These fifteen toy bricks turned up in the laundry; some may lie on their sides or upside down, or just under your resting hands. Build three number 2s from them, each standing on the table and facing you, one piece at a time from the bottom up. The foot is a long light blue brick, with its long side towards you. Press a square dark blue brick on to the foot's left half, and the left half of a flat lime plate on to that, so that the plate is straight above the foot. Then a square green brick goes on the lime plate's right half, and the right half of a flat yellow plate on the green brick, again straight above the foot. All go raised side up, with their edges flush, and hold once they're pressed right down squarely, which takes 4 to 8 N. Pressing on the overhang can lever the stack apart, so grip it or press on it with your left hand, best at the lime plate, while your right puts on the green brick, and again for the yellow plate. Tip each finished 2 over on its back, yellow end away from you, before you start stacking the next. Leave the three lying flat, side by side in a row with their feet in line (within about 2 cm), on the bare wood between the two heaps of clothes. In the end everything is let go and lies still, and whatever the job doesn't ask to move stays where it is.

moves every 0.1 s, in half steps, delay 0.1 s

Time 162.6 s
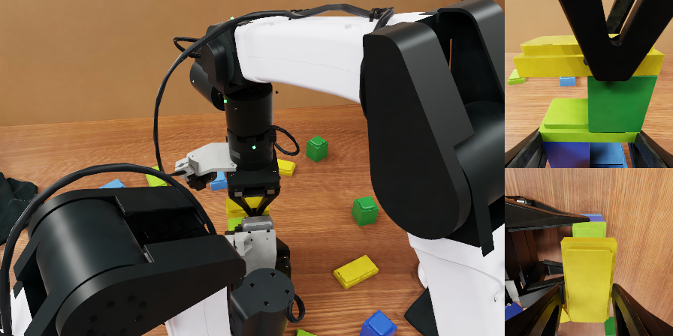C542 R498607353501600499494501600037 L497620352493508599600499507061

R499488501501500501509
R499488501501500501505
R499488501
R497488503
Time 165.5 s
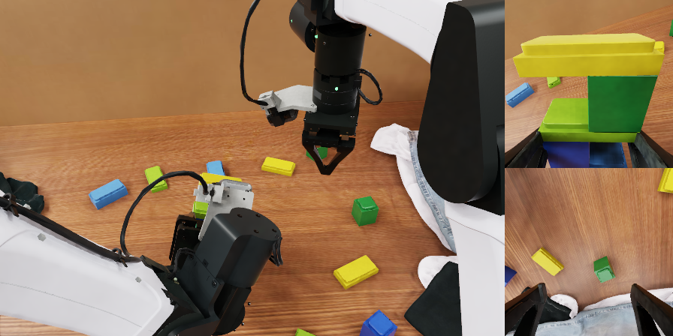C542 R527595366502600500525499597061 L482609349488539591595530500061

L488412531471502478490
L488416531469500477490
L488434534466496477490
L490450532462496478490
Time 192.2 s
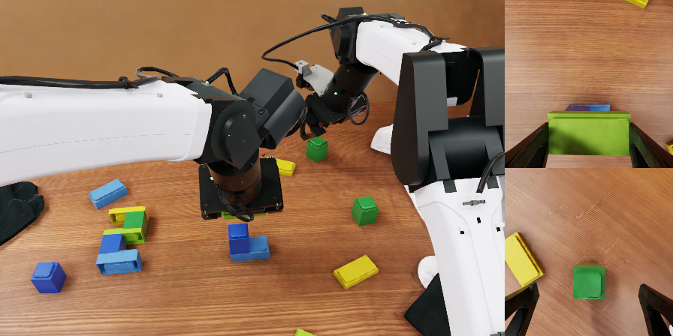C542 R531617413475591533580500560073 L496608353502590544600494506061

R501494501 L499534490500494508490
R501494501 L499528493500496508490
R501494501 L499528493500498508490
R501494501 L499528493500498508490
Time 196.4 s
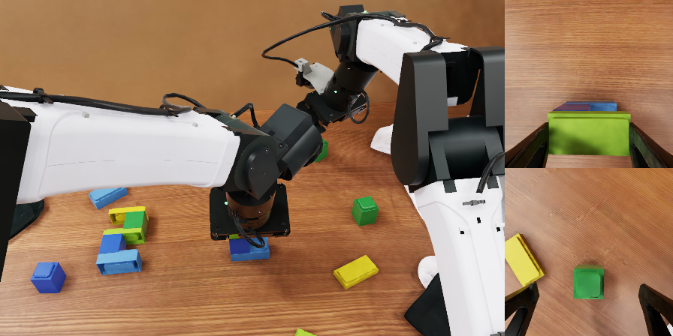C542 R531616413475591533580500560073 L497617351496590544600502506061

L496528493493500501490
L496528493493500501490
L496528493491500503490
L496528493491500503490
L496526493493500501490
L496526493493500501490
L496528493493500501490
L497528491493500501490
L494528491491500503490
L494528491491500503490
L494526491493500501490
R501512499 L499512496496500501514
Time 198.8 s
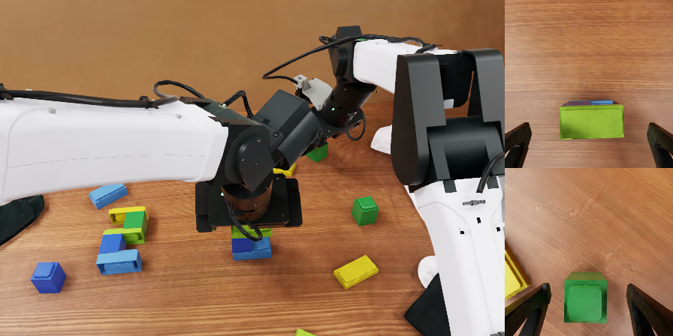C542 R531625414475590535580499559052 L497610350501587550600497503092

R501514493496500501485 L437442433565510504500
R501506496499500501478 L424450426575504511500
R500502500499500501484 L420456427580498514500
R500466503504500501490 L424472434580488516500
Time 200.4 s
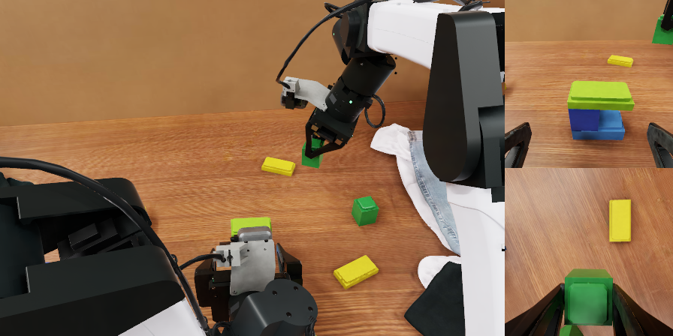C542 R522606384462592512533502594031 L496618342493519598600501507093

R422378372532436507490 L513488521
R430416383525448506490 L513480519503502494500
R442454400517460506490 L511480517504500493500
R450502417503472503490 L510480518504500493500
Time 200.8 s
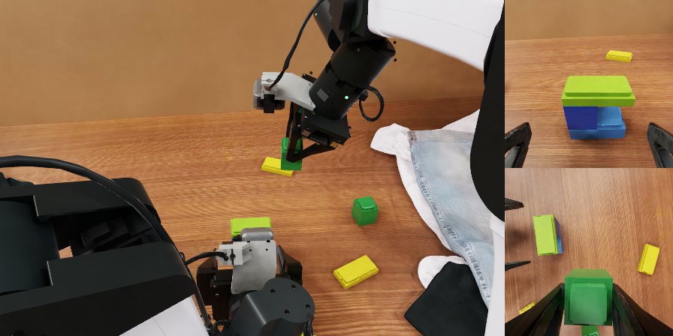C542 R511591364456589510505491599031 L496620343495520598600502505093

R451530433494480500490 L508482517503498494500
R455550454493488499490 L506486514
R459556473493492499490 L504490507
R470550484493498499490 L500494503
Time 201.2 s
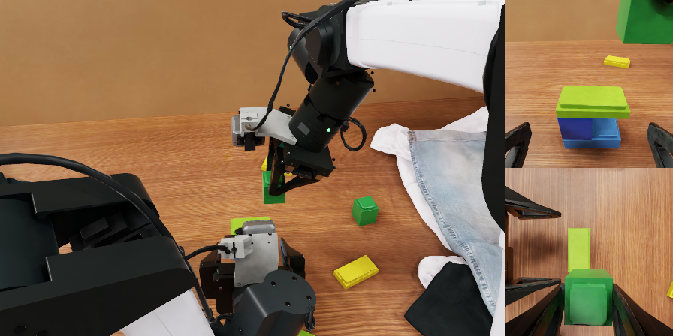C542 R504598355455589503495495600031 L497618345495519598600500505093

R479548487492498497490 L501496501
R486532489494498497490 L501494501
R489516491 L501494501
R492504494 L500494500
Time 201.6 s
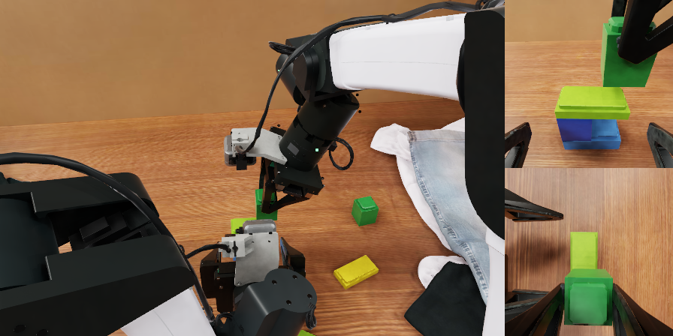C542 R502605354456590500495498600031 L497618345495519598600500505093

R492502494 L500494500
R493502493 L500494500
R493502493 L500494500
R493500496 L500494500
R496498499 L500494500
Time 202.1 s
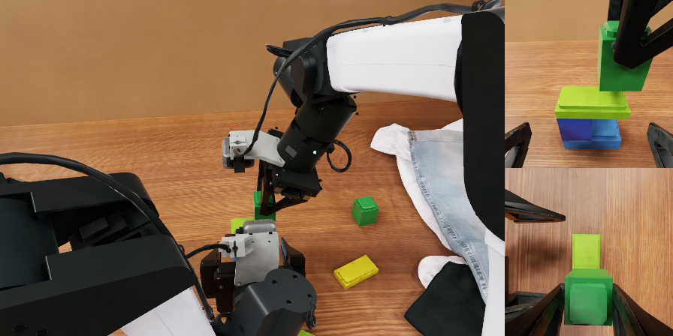C542 R501606353456590499494498600031 L497618345495520598600501505093

L500494500
L500496500
hold
hold
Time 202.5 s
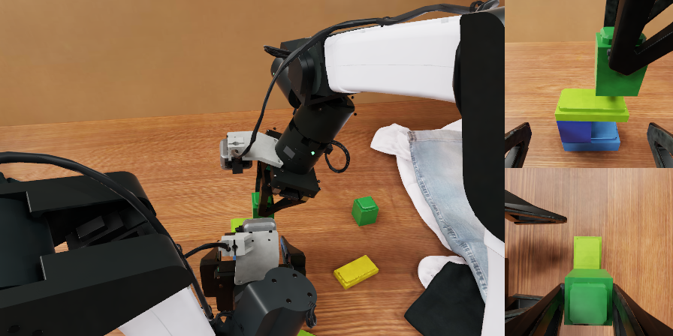C542 R501606353456590499494498600031 L498618345495519598600500506093

hold
L498506513506500500500
L500512525511500503500
L500528534514500509500
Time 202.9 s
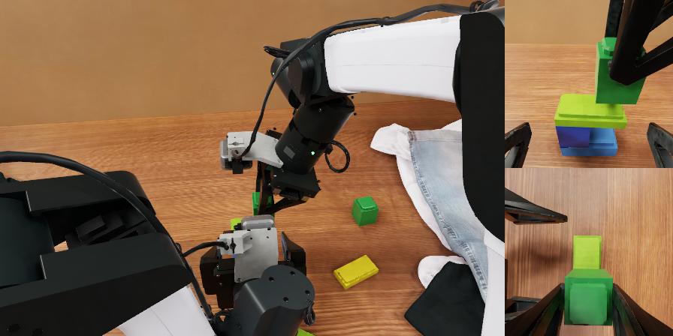C542 R501606353457590499494498600031 L498615346495516599600495506093

L498552533508502520500
L500548520503504523500
L501534507497504520500
L503524500497504514500
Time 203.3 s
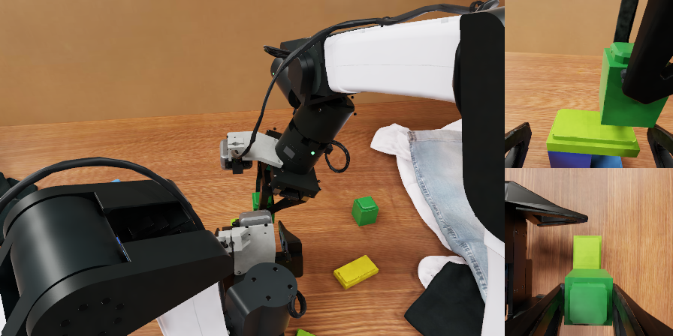C542 R501606353457590499494498600031 L497617352493508599600496508093

L504522499497504508500
L504524499497504508491
L504524499497504506491
L501522499497502506487
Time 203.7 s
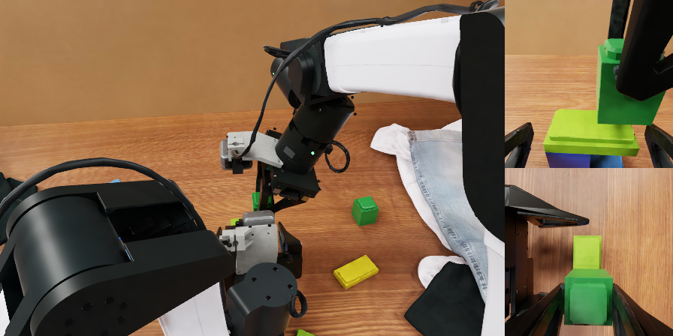C542 R501606353457590499494498600031 L497618352493508599600499507087

L500516497499502504491
L500508500499500501486
L500506500500500500489
L500502500500500500480
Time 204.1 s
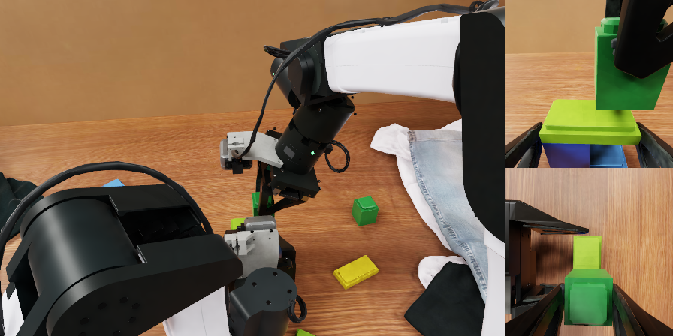C542 R501606353457590499494498600031 L498620352494509599600501506069

L499504499500500500485
L499502499500500500490
L499504499500500500491
L499504499500500500491
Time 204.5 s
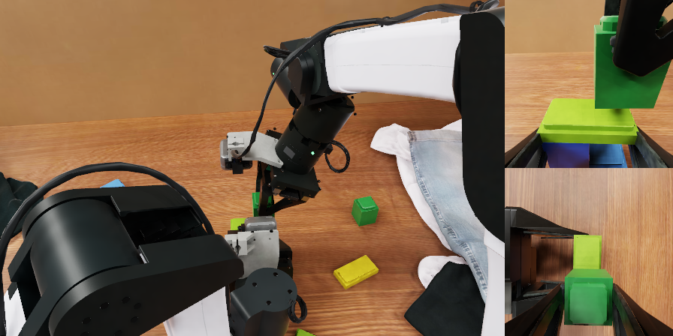C542 R501606353457590499494498600031 L498620352494509599600501506061

hold
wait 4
R499502499
R497506497
R497508497497500500490
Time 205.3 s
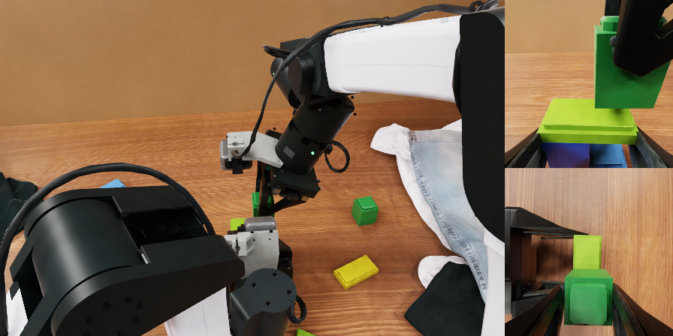C542 R501606353456590499494498600031 L498620352494509599600500506061

R499512493
R499514493
R499514493
R501514493
R501514493
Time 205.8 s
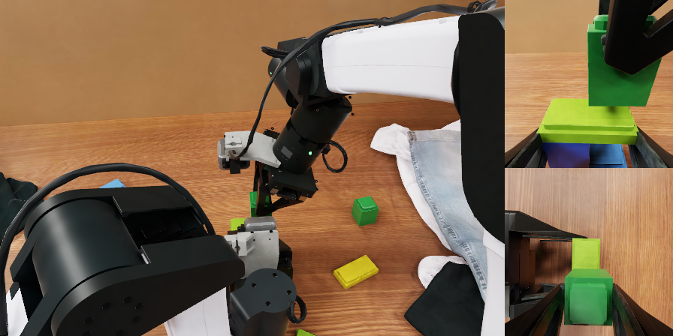C542 R500606353456590500494497600031 L498620352494509599600500506061

R501514493
R501514493
R501514493
R501514493
R501512493
R501510496
R500506497
hold
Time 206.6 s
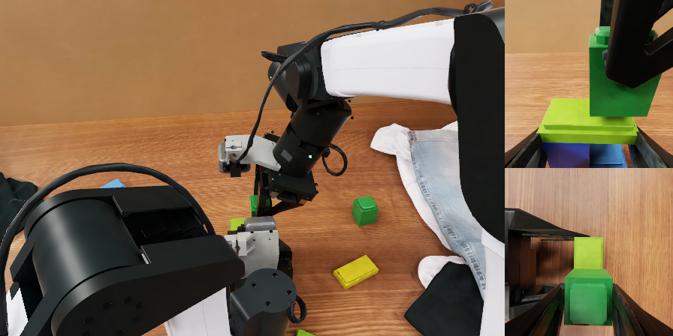C542 R500607353457590498494499600031 L498620352494509599600500506061

hold
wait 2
R499504499
R499508499497500500490
R499510499
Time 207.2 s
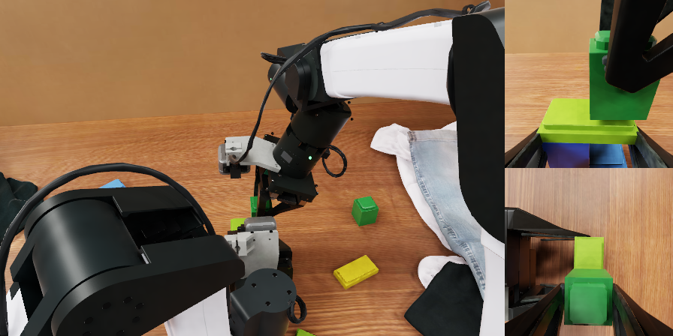C542 R500608352457590498494499600031 L498620352494509599600500506061

R499508499
R499508499497500500490
R499508499
R500512497496500499490
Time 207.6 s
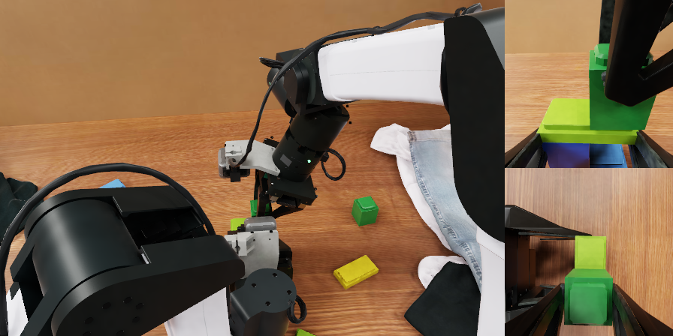C542 R500609352457590497494500600031 L498620352494509599600500506061

R501514496494500497490
R501518496494500497490
R503522494492500497490
R503522494493500499490
R503520494493500499490
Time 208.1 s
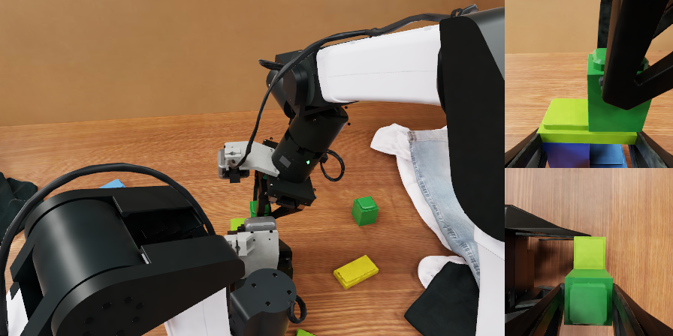C542 R500610352457590497494501600031 L498620352494509599600500506061

R503524494494500500490
R503530494
R504530493
R504528493
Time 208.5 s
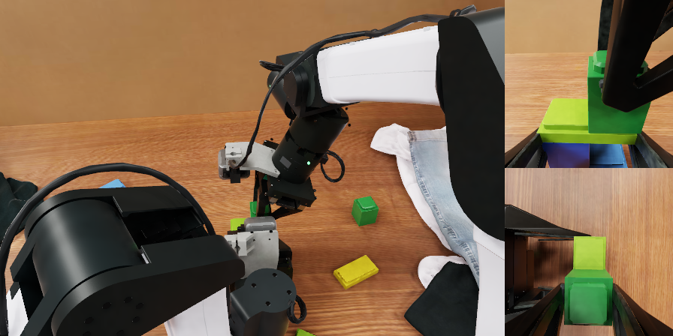C542 R500610353456590497494501600031 L498620352494509599600500506061

R504528493
R504528493
R504528493
R504528493
R504528493
R504528493
R504528493
R504528493
R504528493
R504528493
R504528493
R503512497499500499514
R500496500500500500509
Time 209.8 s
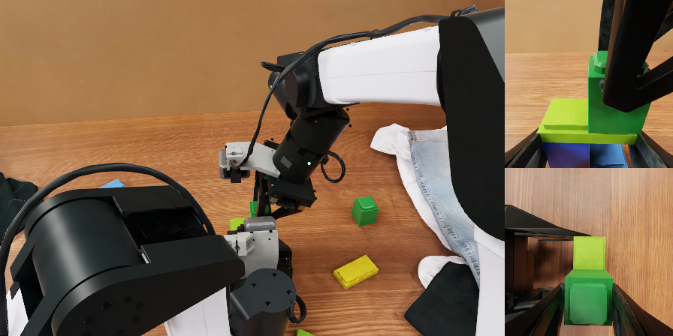C542 R500610353456590497494501600032 L498620352494509599600500506061

R500494500500500500515
R500488503501500501508
R500488503501500501505
R500488503
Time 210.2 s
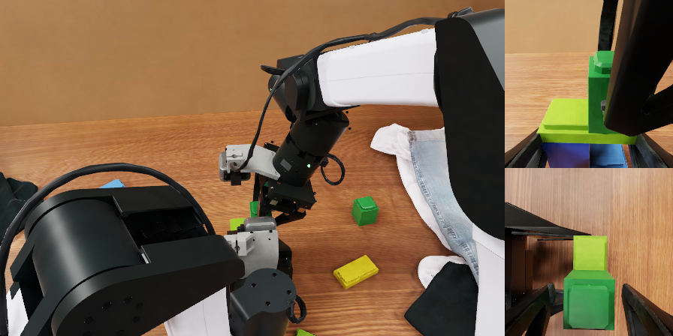C542 R500611352456590496494501600048 L498620352494509599600500506061

R500488503
R500488503
R497448508513500504505
R491408514523502509505
R491396517528502512500
R491396520531502512500
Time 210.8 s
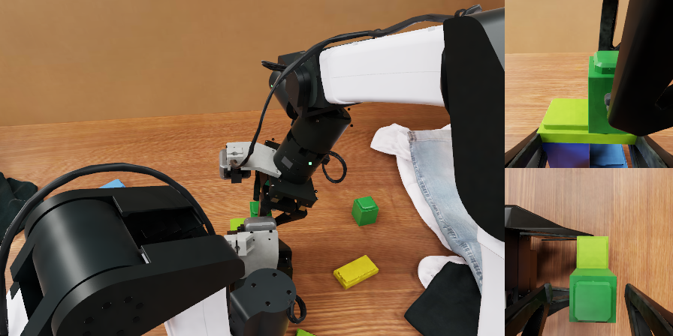C542 R500608352455589498494499600052 L498620352494509599600500506061

R498416513521500507500
R504434507511500503500
R517424506506506500500
R530410505506514497500
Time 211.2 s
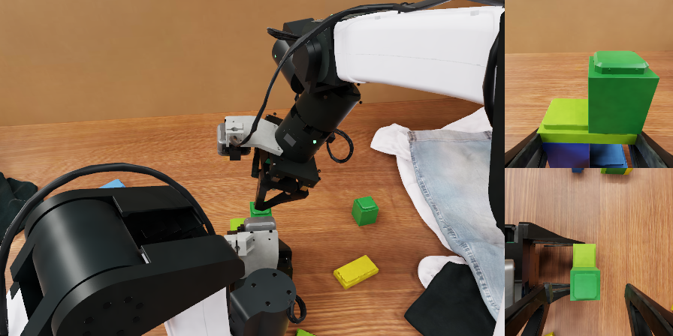C542 R500598352453588503495494600052 L497620352494509599600500506061

R547412505500532492510
R565420504495550483510
R579444501488568476521
R585464501483578472517
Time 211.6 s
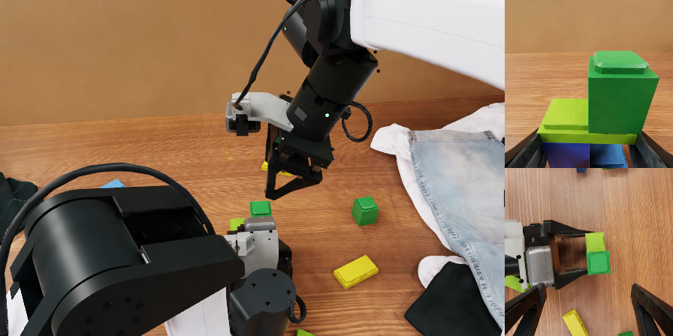C542 R505589349459591501508502600066 L497620352494509599600500506061

R589486494482586467521
R592500491482588464513
R592510488483590463509
R595522483482590462500
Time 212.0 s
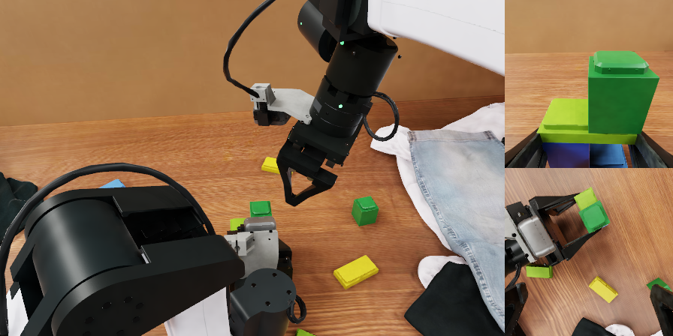C542 R517589347474597501546512588090 L498620352494509599600500506061

R592558483481584460500
R589586485481580460500
R581606488485566464500
R572616491490552470500
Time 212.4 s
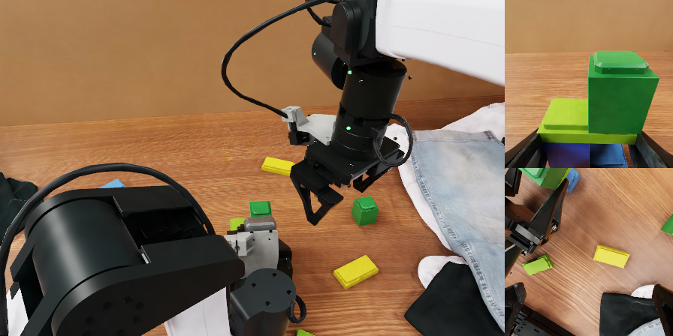C542 R528598343490599495578511562092 L498620352494509599600500506061

R557614489493534476500
R545604489495520483500
R533574493497510489500
R527552493499506490500
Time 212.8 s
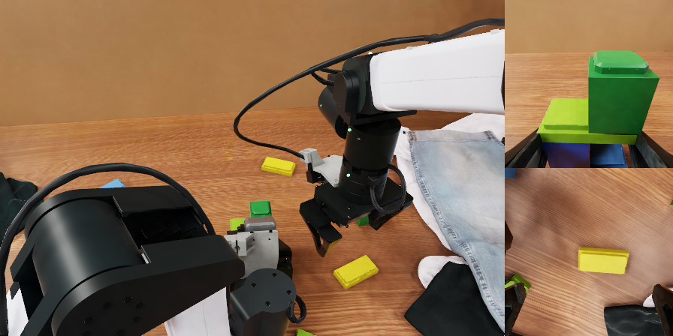C542 R533616342497600493588506548092 L498620352494509599600500506061

R523528497500504492500
R521516496500504492500
R520512497499502493500
R521510499499502493500
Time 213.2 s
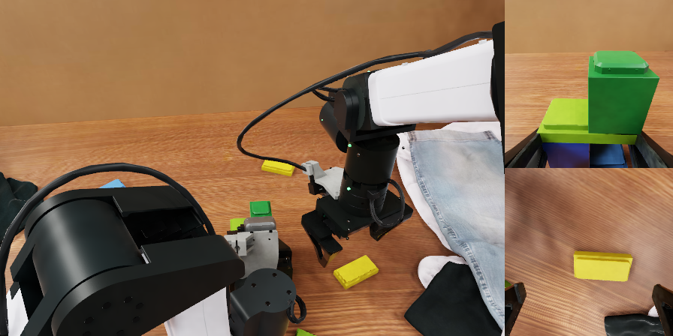C542 R534620341497600493588506547092 L497620352494509599600500506061

R520510500500502492500
R520510500500504492500
R516508499499502493500
R511506500
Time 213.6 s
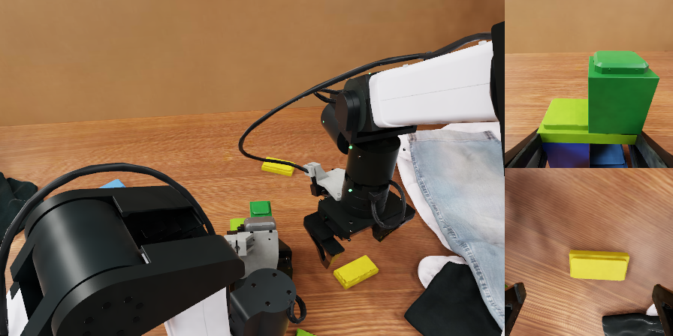C542 R535621341499600493588504547092 L497620352494509599600500506061

R506502500
hold
hold
hold
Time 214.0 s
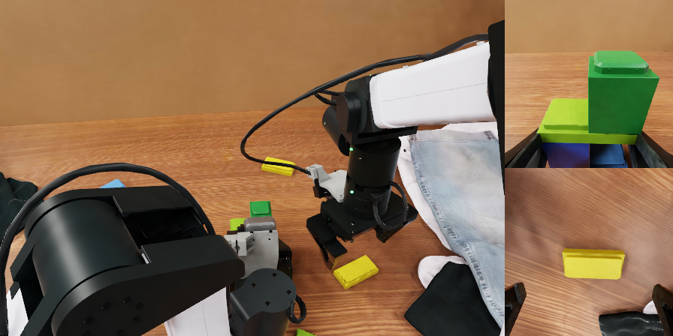C542 R537621341501600492589503546092 L497620352494509599600500506061

hold
R503512497
R506526494500502500500
R507546493506502500500
R506560494510502502500
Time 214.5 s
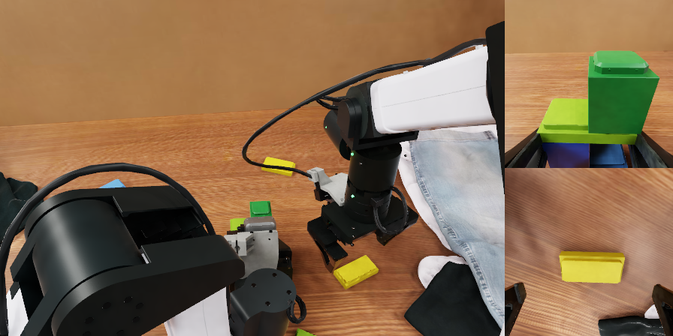C542 R537624341500600494589502546092 L497620352494509599600500506061

R506550492507502501500
R503534492504502501500
R500518497
R500512500
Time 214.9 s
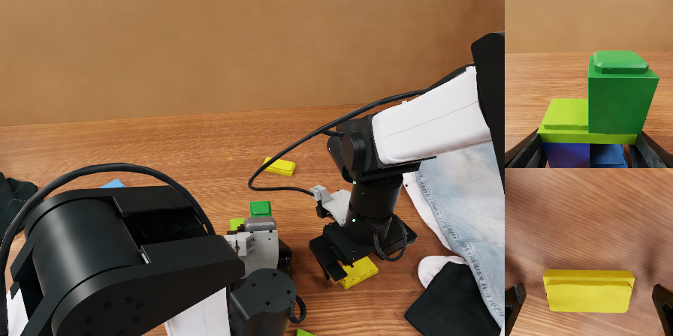C542 R538632341499600499589501545092 L497620352494509599600500506061

R500506500500500500492
R500506500500500500492
R501506499500500500487
R500506497500500500491
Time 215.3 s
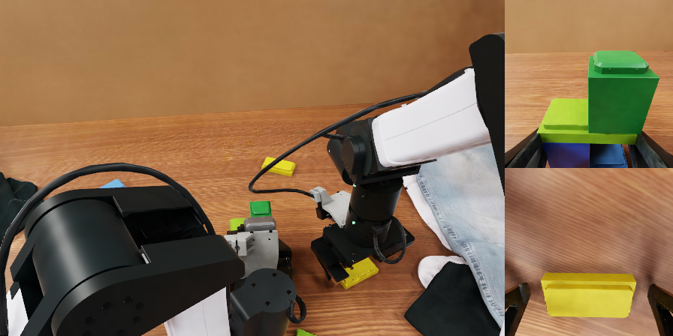C542 R538632341499600500589501545084 L497620352494509599600500506061

R500506497500500500485
R501506496499500499488
R503508494497500500479
R503508494497500500484
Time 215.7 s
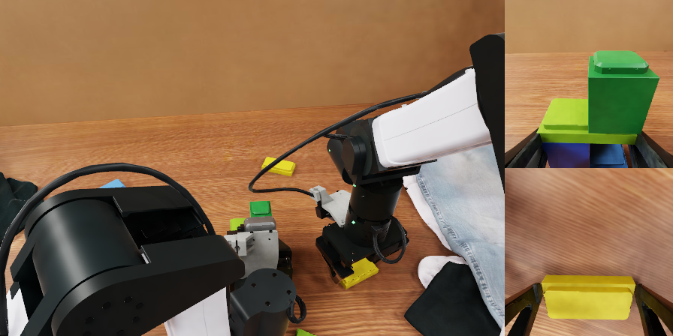C542 R537632341499600501589501545065 L497620352494509599600500506061

R500474503503500500490
R498442510507500501490
R493400513510500502491
R483362525516498504490
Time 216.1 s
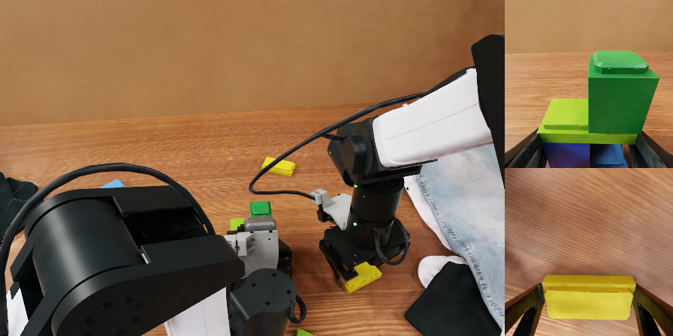C542 R538631338500600496589502545062 L497620352494509599600500506061

R466326545523502506490
R456312546523506506490
R434330547517516506490
R417352550514526506490
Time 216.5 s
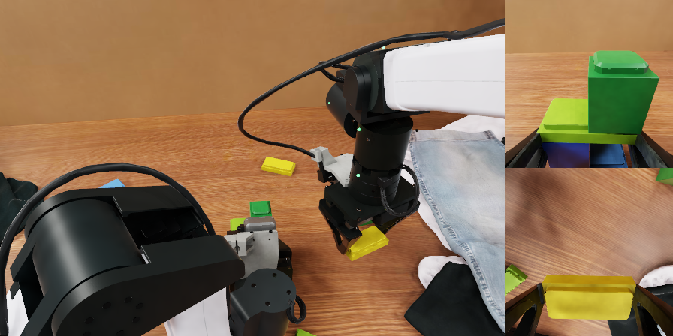C542 R536608340501600496590501543062 L497620352494509599600500506061

R396380554513538507490
R381408555510546507490
R378446552508552509490
R379472551510554507490
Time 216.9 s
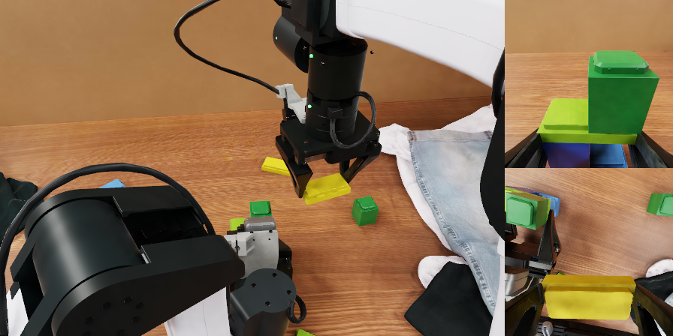C542 R520591348500600499596501529062 L497620352494509599600500506061

R396498534508544509490
R406512519510532510490
R429526508507520507490
R443540502504512504490
